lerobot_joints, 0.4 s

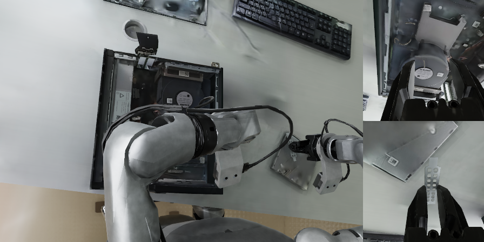R joints -59 -97 76 -1 -79 -58 -4, 211 -317 79, 16 2 -99, -9 100 1, 13. L joints -113 25 -99 -3 -17 8 -72, 243 -24 136, 12 2 -99, -24 97 -1, 43. Camera 152 200 700, 19 -31 -93, -6 -95 30
{"right_j1.pos": -58.7, "right_j2.pos": -96.9, "right_j3.pos": 76.4, "right_j4.pos": -0.7, "right_j5.pos": -79.0, "right_j6.pos": -58.3, "right_j7.pos": -4.4, "right_grip.pos": 15, "left_j1.pos": -113.5, "left_j2.pos": 25.3, "left_j3.pos": -98.7, "left_j4.pos": -3.2, "left_j5.pos": -17.1, "left_j6.pos": 7.7, "left_j7.pos": -72.3, "left_grip.pos": 51}

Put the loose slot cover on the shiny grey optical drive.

{"right_j1.pos": -51.1, "right_j2.pos": -97.5, "right_j3.pos": 82.1, "right_j4.pos": 11.1, "right_j5.pos": -95.3, "right_j6.pos": -45.1, "right_j7.pos": -24.1, "right_grip.pos": 7, "left_j1.pos": -112.9, "left_j2.pos": 17.2, "left_j3.pos": -98.0, "left_j4.pos": 5.0, "left_j5.pos": -13.8, "left_j6.pos": -0.1, "left_j7.pos": -72.2, "left_grip.pos": 50}
